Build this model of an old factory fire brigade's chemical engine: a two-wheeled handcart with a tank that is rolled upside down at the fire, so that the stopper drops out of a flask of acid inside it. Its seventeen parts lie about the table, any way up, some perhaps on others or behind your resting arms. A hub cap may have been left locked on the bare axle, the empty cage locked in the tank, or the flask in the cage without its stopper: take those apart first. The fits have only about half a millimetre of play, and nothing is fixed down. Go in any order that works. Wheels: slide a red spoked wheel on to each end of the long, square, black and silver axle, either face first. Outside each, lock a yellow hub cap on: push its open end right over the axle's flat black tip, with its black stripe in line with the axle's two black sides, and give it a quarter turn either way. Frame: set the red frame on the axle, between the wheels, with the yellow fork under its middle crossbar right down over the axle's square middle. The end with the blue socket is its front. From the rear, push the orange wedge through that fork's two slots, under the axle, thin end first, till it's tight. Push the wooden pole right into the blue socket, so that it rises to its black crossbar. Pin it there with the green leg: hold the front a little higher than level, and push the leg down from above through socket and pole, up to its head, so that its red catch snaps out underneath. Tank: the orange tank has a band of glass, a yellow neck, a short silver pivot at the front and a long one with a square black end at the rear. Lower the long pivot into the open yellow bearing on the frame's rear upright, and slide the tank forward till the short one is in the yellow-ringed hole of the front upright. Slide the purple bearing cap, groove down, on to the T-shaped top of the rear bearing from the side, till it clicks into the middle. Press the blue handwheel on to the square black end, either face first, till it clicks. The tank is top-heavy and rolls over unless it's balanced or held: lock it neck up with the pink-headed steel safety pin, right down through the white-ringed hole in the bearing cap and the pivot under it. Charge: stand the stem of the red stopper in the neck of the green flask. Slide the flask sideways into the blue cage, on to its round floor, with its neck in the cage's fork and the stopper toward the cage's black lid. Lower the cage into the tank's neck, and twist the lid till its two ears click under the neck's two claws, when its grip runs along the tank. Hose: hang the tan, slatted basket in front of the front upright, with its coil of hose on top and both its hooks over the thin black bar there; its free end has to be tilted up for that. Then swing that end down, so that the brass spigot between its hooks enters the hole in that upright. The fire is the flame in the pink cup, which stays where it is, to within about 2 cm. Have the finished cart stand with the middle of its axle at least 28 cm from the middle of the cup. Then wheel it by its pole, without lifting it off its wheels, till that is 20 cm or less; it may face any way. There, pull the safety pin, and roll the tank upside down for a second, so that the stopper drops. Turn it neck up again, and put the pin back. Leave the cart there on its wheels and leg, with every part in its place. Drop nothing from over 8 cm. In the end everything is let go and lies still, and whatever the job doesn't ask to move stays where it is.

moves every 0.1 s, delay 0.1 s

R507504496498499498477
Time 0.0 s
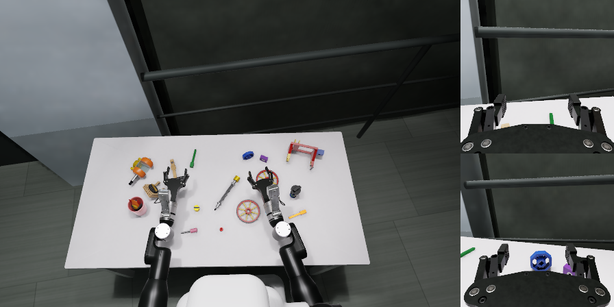C563 R531783379472499596404496472067e574775239 L445786381511494599401501511067e435779234

R514508492497497496477
R524512488495496495485
R530514486493495493500
R529513486493495493500
R530511485493495494500
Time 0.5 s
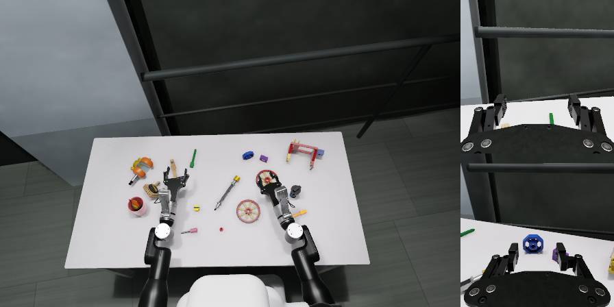C563 R541789374465511593407502464045e584772235 L445786381511494599401501511067e435779234

R531511484492495494500
R533510485493495493500
R533507484492494494500
R534506483491494495500
R533503485492495495500
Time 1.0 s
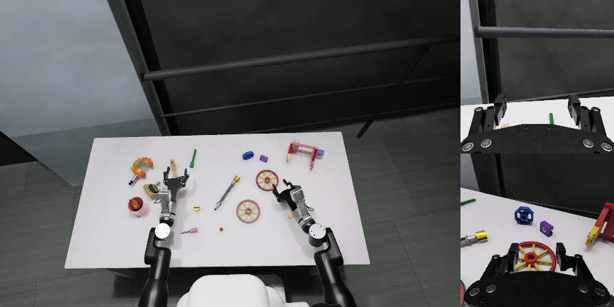C563 R557793366457527586411504454045e597764231 L445786381511494599401501511067e435779234

R532500485491495495500
R529497486491495496500
R526496489493495496500
R520497490495496497500
R513499494497498498500
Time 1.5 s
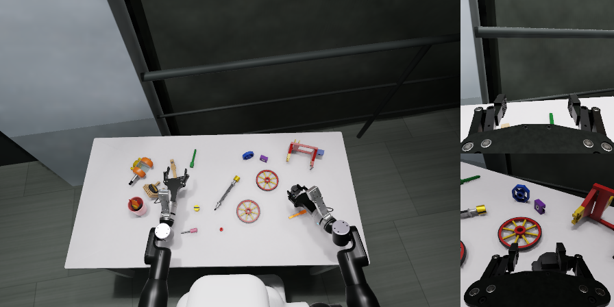C563 R570792360452541577416503446045e608756230 L445786381511494599401501511067e435779234

R511501496496498499500
R511501496495498499500
R513499498496498498500
R509499498497498499500
R509500499497499499500
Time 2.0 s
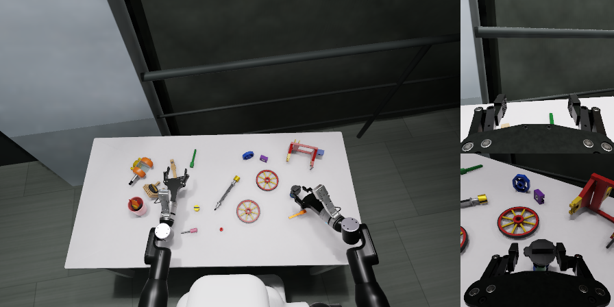C563 R574793358450547573418501443045e612752231 L445786381511494599401501511067e435779234

R505502501
R502504503
R500506503499499500500
R500504502
hold
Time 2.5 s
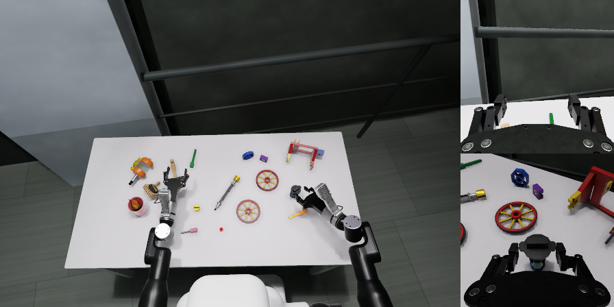C563 R575794359449549571418500442045e613751233 L445786381511494599401501511067e435779234

hold
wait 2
R497503503
R495505506
R494505508
R495504508
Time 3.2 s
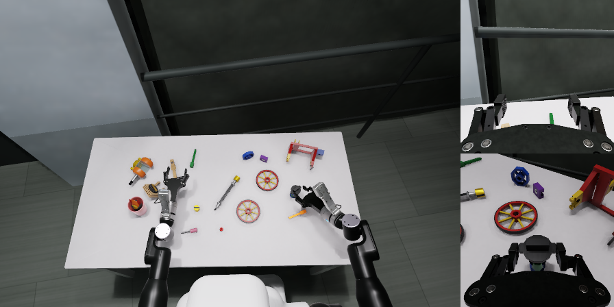C563 R574796361449549571419500442045e613752235 L445786381511494599401501511067e435779234

R495503507
R496503506
R496503505
R497504506
R497503505
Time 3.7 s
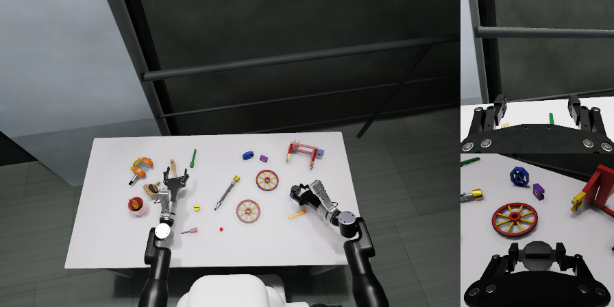C563 R572798364449549571419500442045e611754237 L445786381511494599401501511067e435779234

R498501503500501500469
R499500501500501500469
R499500500500500500480
R499500500500500500486
R499500500500500500486
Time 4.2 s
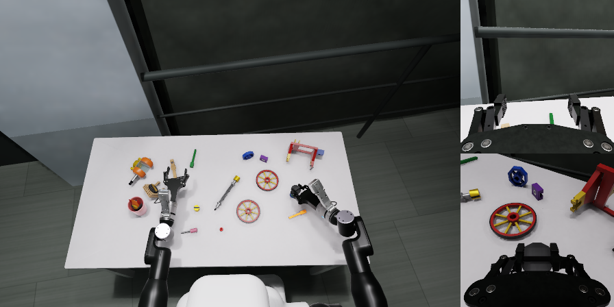C563 R572798364450549571418501442030e611754238 L445786381511494599401501511067e434779234

R499500500500500500486
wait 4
R500494500 L505500497497502501461
R500488500 L509499494494503502461
R501479500500500501490 L518497489489506502473
R501475500499499502490 L524497485485508503492
R490482503497497506490 L527493483484508504500
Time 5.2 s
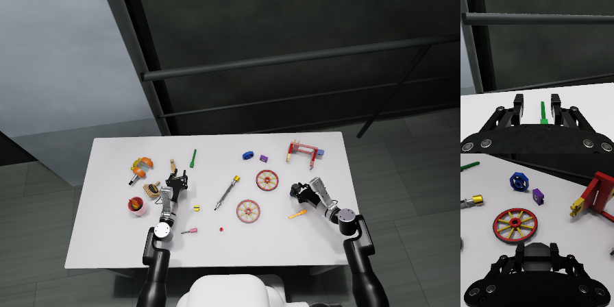C563 R571792364449550570419498442030e611754240 L451786377518511598402500518029e432779233

R481491507495496510490 L527493483484508504500
R472495509494495510490 L525492485486508503500
R467495510495494508490 L520491488489507502500
R465494510496494508490 L518492490490506502500
R466494509496494506490 L517494491490505502500
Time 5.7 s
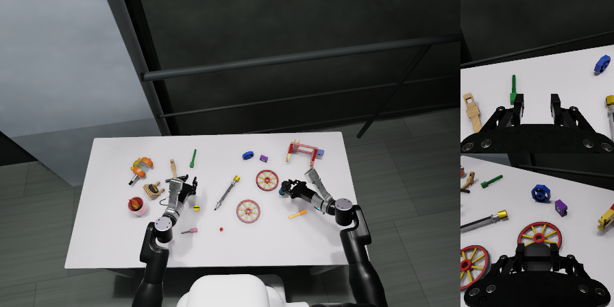C563 R557789367435548560426481436030e610755248 L462786370528538588405502530029e429778235

R465492508497494505490 L518493491490505502500
R463490508497494504490 L519493490490506502500
R477494505498496503490 L513493495495504501500
R477493504499496502490 L512494496495504501500
R471493504498496501490 L515498491491505502500
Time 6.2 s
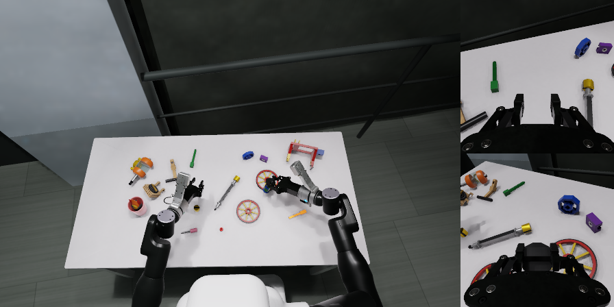C563 R542787369428547551433473431030e605757258 L469785365533553578407505536029e428777243

R463491505498494502490 L519493491490506502500
R476492504499496502490 L513493495494504501500
R478493504499496501490 L510495498495503502500
R471493503498496500490 L511501495492503503500
R463490504498494500490 L512502494491505505500e459470537
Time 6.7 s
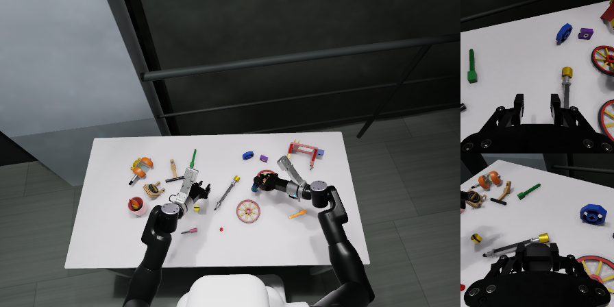C563 R527784370424548543439469427030e601758265 L477784362538563567410510542029e422773253

R477493503499496500490 L507501497494504504500e472477526
R477493503499497500490 L502501503498501503500
R471494503498496500490 L504503504
R463490503499494500490 L507505503498501500500e493491511
R477493503500496500490 L504503502e487487511
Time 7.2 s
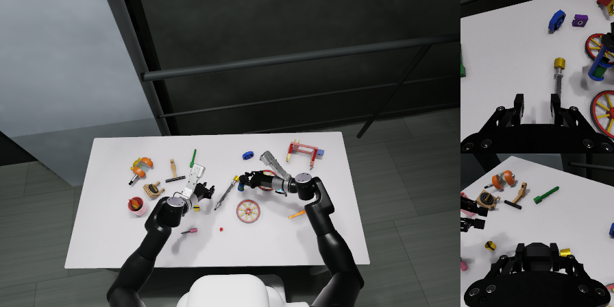C563 R512781371421550535445468423030e594759274 L481785361540569561411512545029e413767261

R477493502500497500490 L497501503
R471494503499496498490
R462491502499494498490
R476492503499497499490 Le486487506
R479493503499497499490 Le483483508
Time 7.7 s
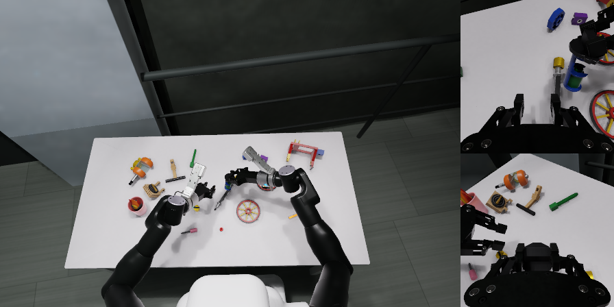C563 R498777371420552529450468420030e587757282 L481786361540569561411512545029e410763263

R478496503499497499490 L496500501
R475494502500497499490
R481495502500497499490 Le487486506
R485496502e495493511 Le484482508
R491498502 L497500501
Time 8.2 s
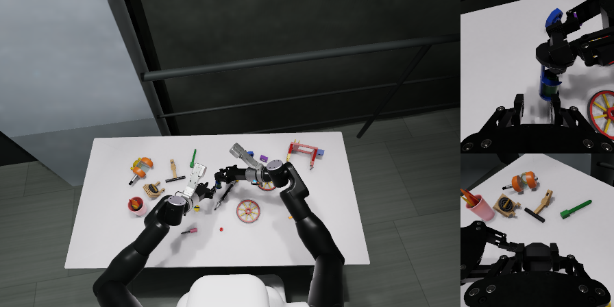C563 R489776371420554525453468418030e582756288 L480786362539569561411510545029e405759265

R493498501500499499490
R493498501
R492498501 Le488484507
R493500501499499499490 Le487483507
R493500501e498494507 L497499501
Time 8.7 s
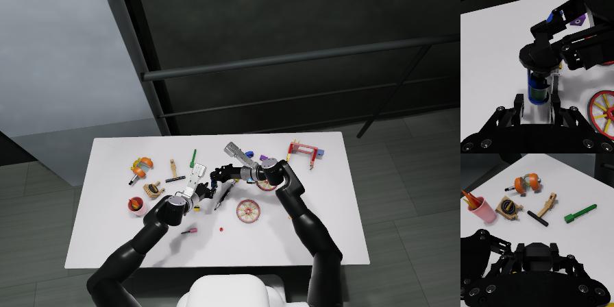C563 R485775371420555523454468417030e580754290 L480786362539569561411510545029e402755267

R493498502
R496498502
R499499501 Le494490504
Le494491504
hold
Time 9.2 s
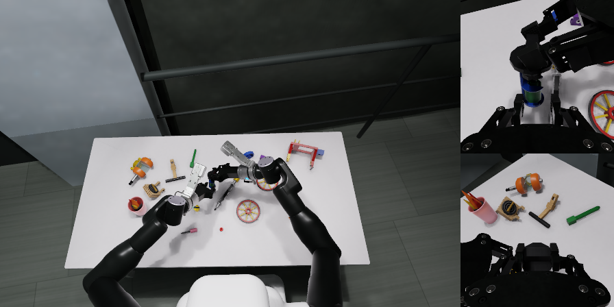C563 R483775372420556523454469417030e579753292 L480786362539569561411510545029e400752268

hold
hold
R500500500 L498497497
L496493494
L496491494498496497500
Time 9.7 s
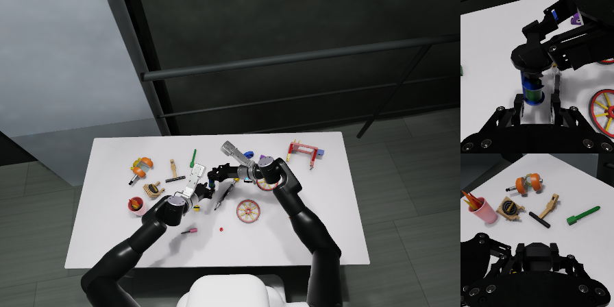C563 R483775372420556523454468417030e579753292 L480784361539569561411511544029e399752267

L496492494496492494500
R501500500499502501490 L500497497495489490500e499502495
R502501500498505503490 L504500499495487488500e502505496
R504502498496510505490 L503503500494487489500
R506504497494514507490e497521476 L505503499493487488500
